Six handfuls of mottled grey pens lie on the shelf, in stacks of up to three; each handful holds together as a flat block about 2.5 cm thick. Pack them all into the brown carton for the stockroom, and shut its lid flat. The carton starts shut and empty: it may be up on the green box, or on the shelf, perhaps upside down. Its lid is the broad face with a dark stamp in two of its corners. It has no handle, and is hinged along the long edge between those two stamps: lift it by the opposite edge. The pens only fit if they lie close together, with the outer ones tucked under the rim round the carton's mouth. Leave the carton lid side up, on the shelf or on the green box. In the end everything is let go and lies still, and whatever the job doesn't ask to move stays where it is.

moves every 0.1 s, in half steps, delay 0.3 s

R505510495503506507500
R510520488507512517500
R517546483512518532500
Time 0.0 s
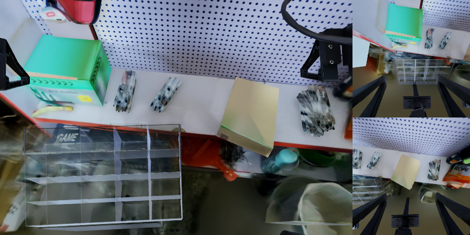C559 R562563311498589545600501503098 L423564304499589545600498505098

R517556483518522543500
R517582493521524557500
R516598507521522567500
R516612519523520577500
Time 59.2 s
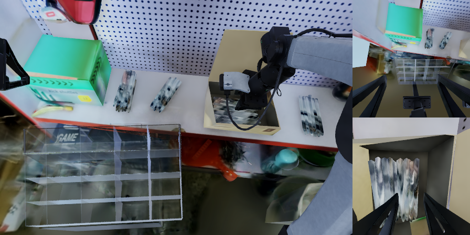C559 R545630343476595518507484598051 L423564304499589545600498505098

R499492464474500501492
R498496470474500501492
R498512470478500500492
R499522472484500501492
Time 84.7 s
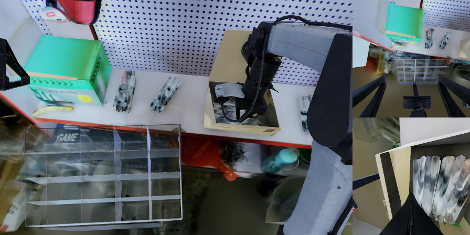C559 R544629325490596473507528596000 L423564304499589545600498505098

R501512494
R499516494
R500516500
R499516504
R499516506
R500512510
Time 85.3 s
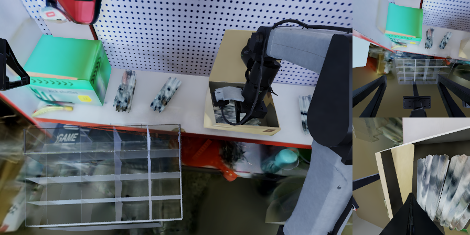C559 R544631323490595471508530595000 L423564304499589545600498505098

R500506508
R500504508
R499502506
R499502506
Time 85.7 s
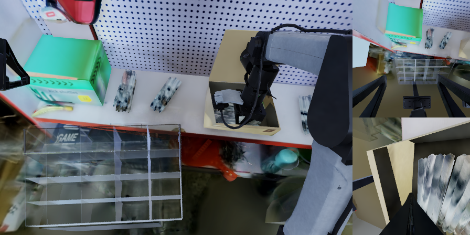C559 R544633322490595471507529595000 L423564304499589545600498505098

R499502506
R499502506
hold
hold
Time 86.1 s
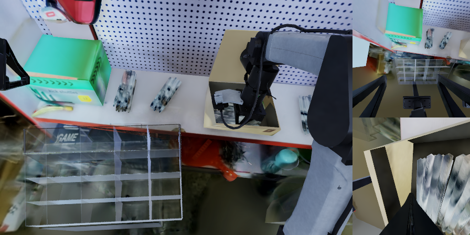C559 R544634323490596472507528596000 L423564304499589545600498505098

hold
hold
hold
R500502510502500500500
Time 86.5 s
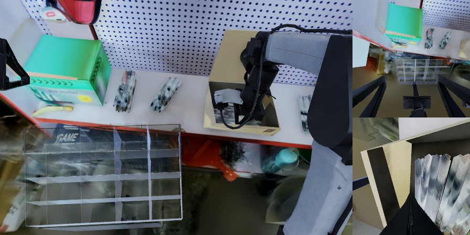C559 R544634323489596473507528596000 L423564304499589545600498505098

R502506520506500499500
R502506532514500497500
R504506544520500498500
R506506552524500498500
R507504560528500497500
R506504562528500497500
R507502568530500496500
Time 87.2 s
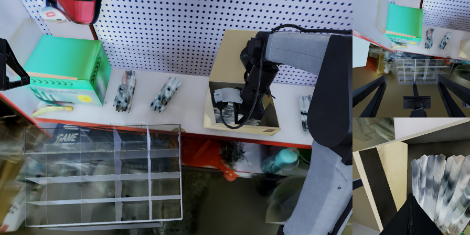C559 R544634325489597476507525597000 L423564304499589545600498505098

R507502560526500495500
R508500551522500496500
R508500543518500497500
R507500537515500495500
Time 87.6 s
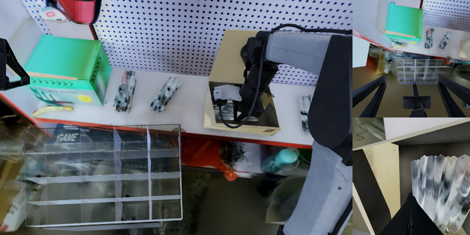C559 R544635329489598482507518598000 L423564304499589545600498505098

R507498535515500495500
R506498533513500495500
R506498529511500496500
R504498524510500498500
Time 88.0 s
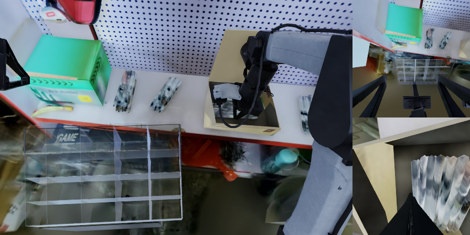C559 R544635331490598486507515599000 L423564304499589545600498505098

R502500510
R501502504
hold
R501482494512504500514
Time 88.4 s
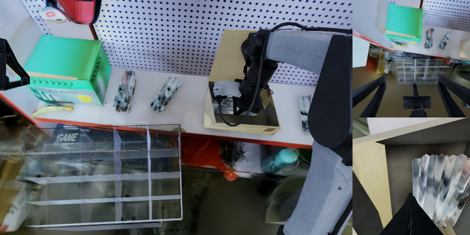C559 R544635335491599490508510599000 L423564304499589545600498505098

R499462486522508498505
R497412486529508501500
R496368489527506505500
R474372491520526510509
R450396485511546514509
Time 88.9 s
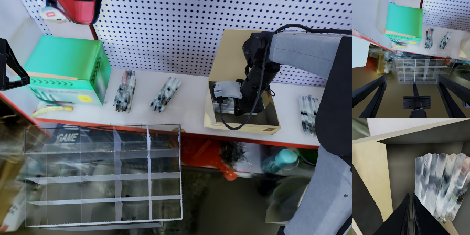C559 R545632334492600498509503600005 L423564304499589545600498505098

R424450488499574518506
R405490491494590522500
R399512503494604522500
R407518513495614519500
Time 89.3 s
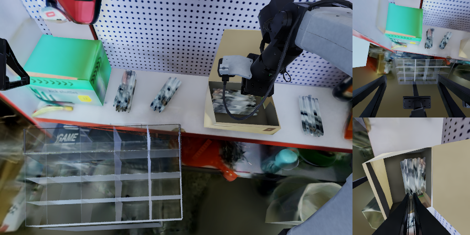C559 R542611339491597520522482596009 L423564304499589545600498505098

R413522523497620519509
R414528528499622518509
R416530530499624518517
R418530530501624516513
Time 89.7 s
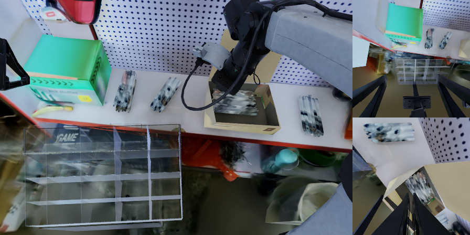C559 R526609340491596526562485577012 L423564304499589545600498505098

R420528529501624516523
R425530522499624514517
R432534515496622513526
R437536510496622511518
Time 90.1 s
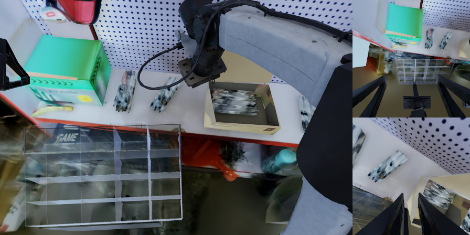C559 R509610348497594533594492534034 L423564304499589545600498505098

R452558503493606505518
R465582498490590500509
R493594487485560495505
R513594483484538489500
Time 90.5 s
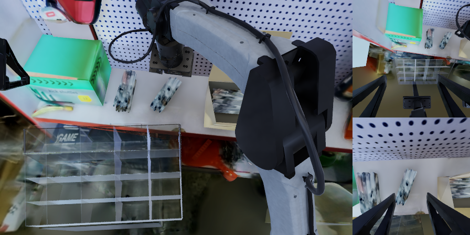C559 R493611356503593537598504480066 L423564304499589545600498505098

R524566475485522486500
R521542480490512488500
R519532480490508490500
R519532480490506488500
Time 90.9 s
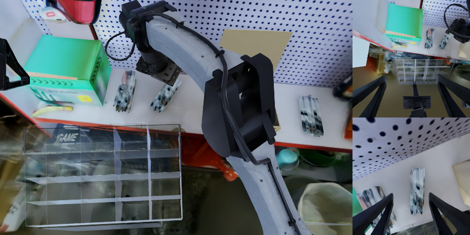C559 R487620359510594534588508454072 L423564304499589545600498505098

R519532480490504488500
R519532480490504488500
R515530481490502490500
R513526483490502492500
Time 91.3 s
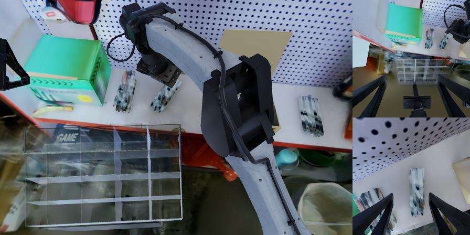C559 R487621359511594534587508451072 L423564304499589545600498505098

R508520486493500493500
R504510491
R501502496
hold
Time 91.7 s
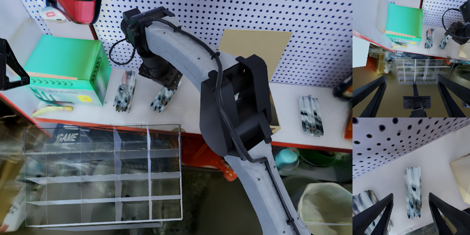C559 R489624357515594530586503449072 L423564304499589545600498505098

R496496501
R496496501
R496496501
R496496501
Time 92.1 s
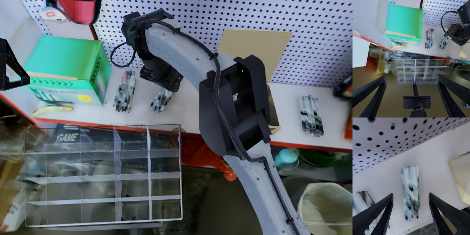C559 R490625356516594529586501449072 L423564304499589545600498505098

R498496502
R498496502
R498496502
R498496502
R500522498500496502500
R499548492500494502500
R499562492502494502500
R489542506507494507500
R480498522514496512500
R483490519512496510500
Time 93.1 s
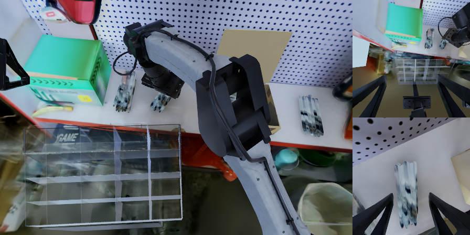C559 R492634353519595525586496450072 L423564304499589545600498505098

R488488512507496507495
R493488507505496505495
R495488505503498504494
R494486503
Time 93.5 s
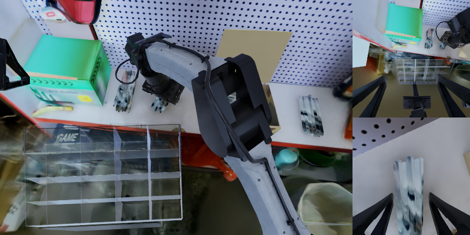C559 R490638354517594528587499450071 L423564304499589545600498505098

R496488503
R496488503
R496488503
R496488501
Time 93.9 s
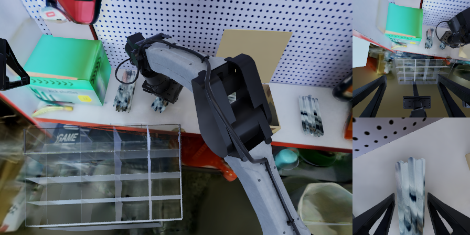C559 R490638355517594529587500451065 L423564304499589545600498505098

R496488501503500504495
R496490501501500504495
R498494500500500502492
R498498500500500502492
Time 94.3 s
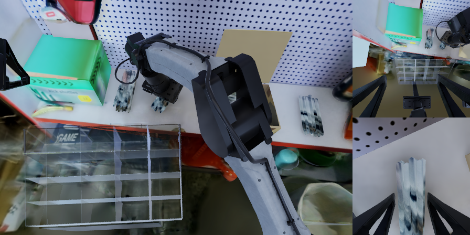C559 R490638355516594529587500451064 L423564304499589545600498505098

R498500502500500500492
R498500502500500500492
R500500502500500500492
R500500502500500500492
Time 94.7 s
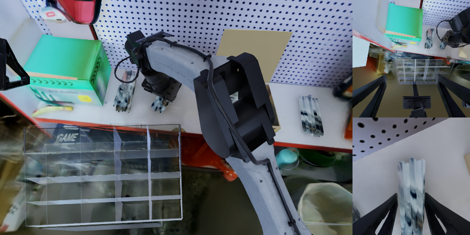C559 R490636355515594529587501451053 L423564304499589545600498505098

R500500502500500500492
R498500502500500500492
R498500502500500500492
R500500502500500500495
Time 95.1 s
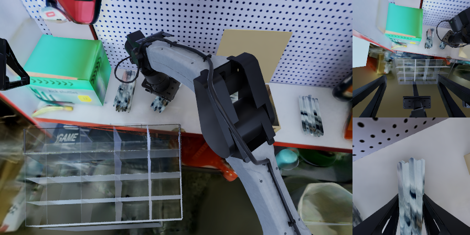C559 R490636355515594529587501451043 L423564304499589545600498505098

R502502502500500500495
R502504500500500498506
R502504500
R502504500
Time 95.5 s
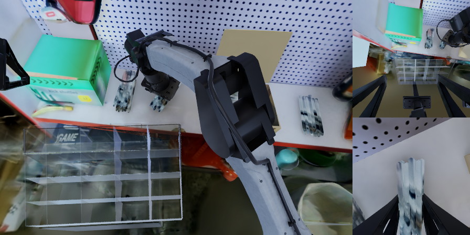C559 R489636355514594530587502451042 L423564304499589545600498505098

R502504500
R502504500
R502504500
R502504500
R502504500
R502504500
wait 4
R503474495
R507446493
R508398486
R511356482
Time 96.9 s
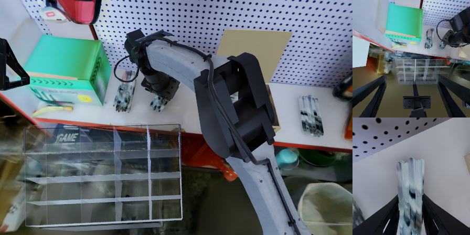C559 R489636355515594530587502451042 L423564304499589545600498505098

R531346472501480504500
R553350459501458504500
R576394451497432507500
R582436460496414511500
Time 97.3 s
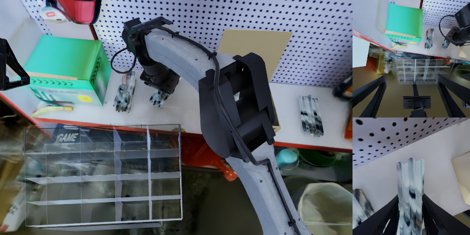C559 R490626355515594529588500452042 L423564304499589545600498505098

R579476475497402515500
R564494484499394518500
R550494485502388520500
R543484482504384524500
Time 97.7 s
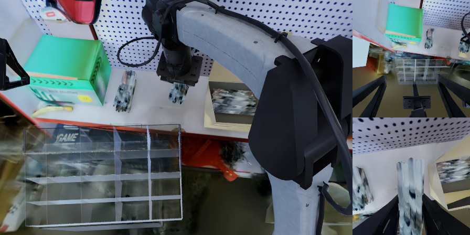C559 R504611345508596527598498479042 L423564304499589545600498505098

R545476479507382525500
R548476475507382525500
R551480466505382526500
R551484456502380524500
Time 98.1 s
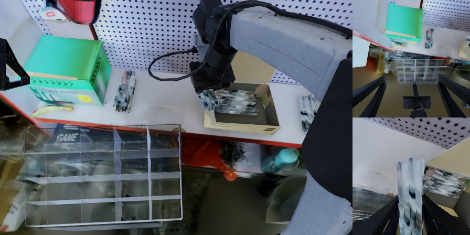C559 R519614341491598520597503526042 L423564304499589545600498505098

R549486448499382525500
R549488448497384525500
R538492454497396525500
R532500451494406523500
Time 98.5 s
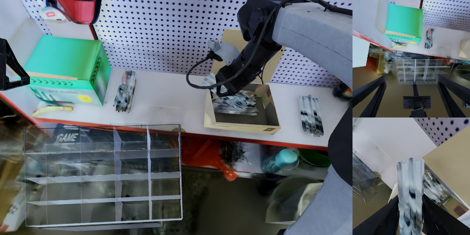C559 R534612338476597510566509574042 L423564304499589545600498505098

R515500452492426522500
R505494460492444522500
R492492469493464520500
R485492474493480518500
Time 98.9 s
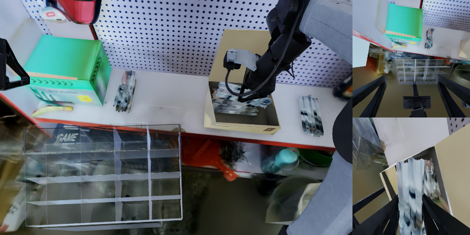C559 R543613336472596498532511594042 L423564304499589545600498505098

R481492477493490518500
R480492481493496518500
R481492485493500516500
R481494485493502516500
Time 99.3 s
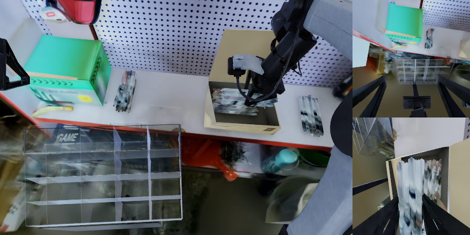C559 R545612333472596491512512599042 L423564304499589545600498505098

R483494487495502515500
R486496490496502511500
R491498494497502507500
R495500495
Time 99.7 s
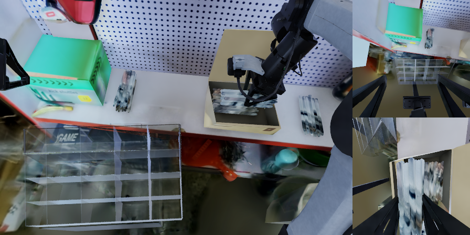C559 R544612332469595490510514598042 L423564304499589545600498505098

R497502496
R500502498
R502504498
R502504498
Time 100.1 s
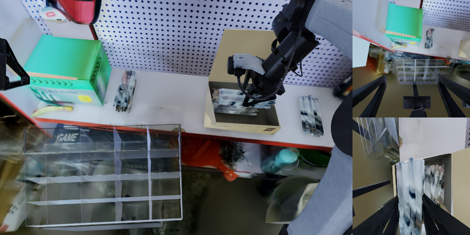C559 R543611332465593489510515598042 L423564304499589545600498505098

R502504498
hold
hold
hold
hold
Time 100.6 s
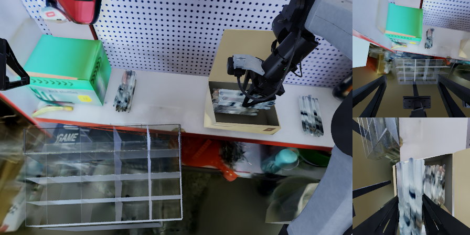C559 R543611331465593489510516598042 L423564304499589545600498505098

R506524499500496500500
R509548496500494500500
R510568498502494500500
R509576504504494499500
R507568515508496499500
R506560519510496498500
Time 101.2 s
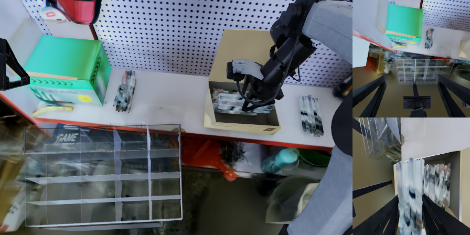C559 R543615329465592486510519598042 L423564304499589545600498505098

R504558522510496498500
R506562519507496497500
R507556517507496495500
R506534511505496495500
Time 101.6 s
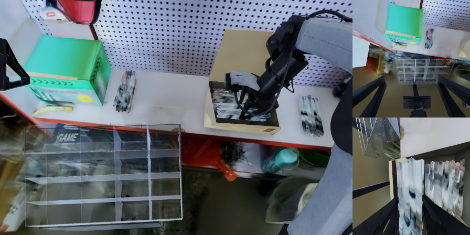C559 R543623328463592485510520598042 L423564304499589545600498505098

R506510509505496495500
R503504507503496495500
R503504506504496497500
R503504506504496497500
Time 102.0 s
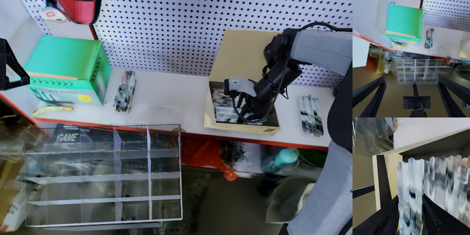C559 R544630329463592487510518598042 L423564304499589545600498505098

R503502506504496497500
R503502504
hold
hold
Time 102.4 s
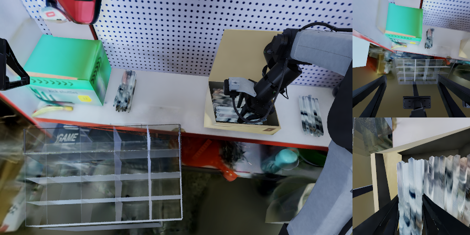C559 R544630330464593488510517598042 L423564304499589545600498505098

hold
hold
R498500500500500500514
R498500500500500500506
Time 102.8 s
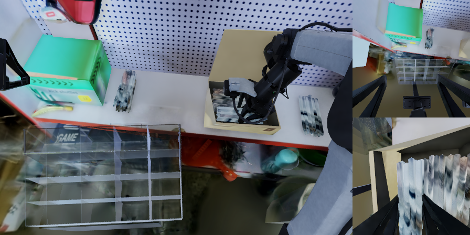C559 R545630330465593488509516598042 L423564304499589545600498505098

hold
hold
hold
hold
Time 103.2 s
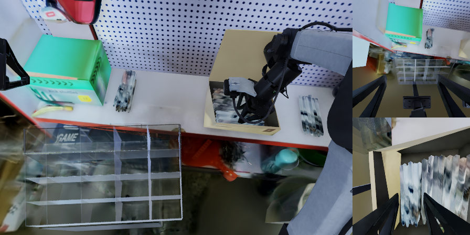C559 R545630330465593488508515598049 L423564304499589545600498505098

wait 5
R500470498
R500438500
R491388504500504500500
R483348507504508499500
R431372513509532502500
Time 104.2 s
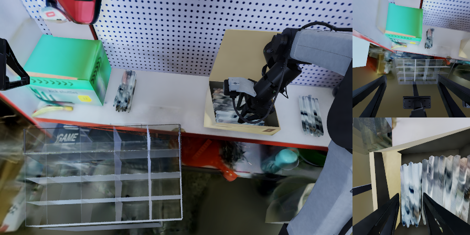C559 R544629330465593487508516598048 L423564304499589545600498505098

R383406514511556504500
R345446521514576508500
R331470544520588510500
R338476567527598511500
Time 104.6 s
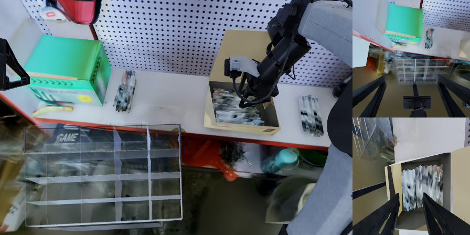C559 R540614334466594493515513598048 L423564304499589545600498505098

R345472586532606510500
R349466596537608511508
R351460595539610511508
R351464597539610513514
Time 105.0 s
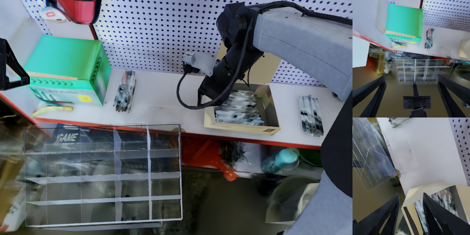C559 R512613333466594506547512588048 L423564304499589545600498505098

R351468603539612513509
R352470601539612513514
R359468596539612513510
R396490585532592510508
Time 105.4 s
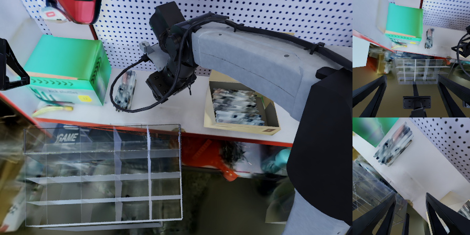C559 R485612339475592529579503561062 L423564304499589545600498505098

R434516573524574508500
R484536556514552501500
R508536551512536500500
R519514535510522498500
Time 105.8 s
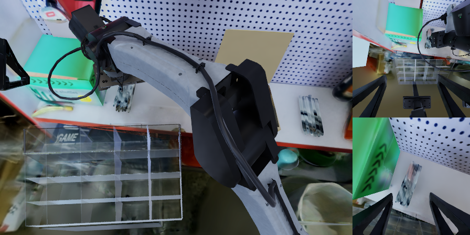C559 R456613350487586550597501523075 L423564304499589545600498505098

R514486532513514502500
R508468533515510505500
R506466533515508505500
R506466533515508505500
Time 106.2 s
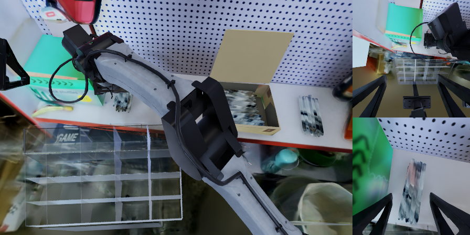C559 R455623353497586550600499508075 L423564304499589545600498505098

R506466533515508505500
R504470530515506505500
R500476522511504504500
R496480513507502503500
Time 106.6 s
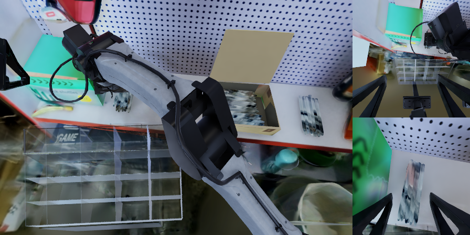C559 R455622354497586551600499507075 L423564304499589545600498505098

R495486505
R496496501
R503514493
R502518491
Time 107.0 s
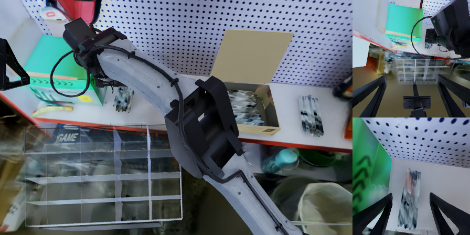C559 R456618358497582556600501504075 L423564304499589545600498505098

R502518491
R503518493
R501514496
R502510498
